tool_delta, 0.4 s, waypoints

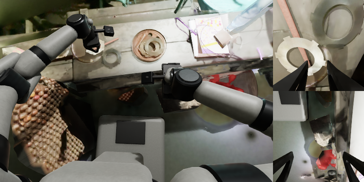R 110 607 150, -1 100 -1, 2 1 100, 89. L -224 694 364, 3 99 -15, 24 -15 -96, 34. Camera 744, -3 98 20, 100 3 0

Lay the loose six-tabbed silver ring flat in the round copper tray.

L504498505492502475501
